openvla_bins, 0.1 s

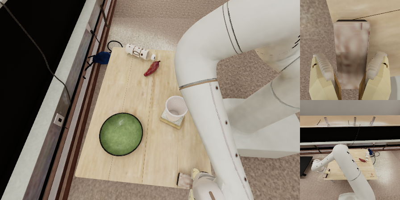R 183 349 571, 0 45 89, 28 -85 44, 89. Camera 703, 0 -46 -89

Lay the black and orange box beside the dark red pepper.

128 129 129 128 128 128 157
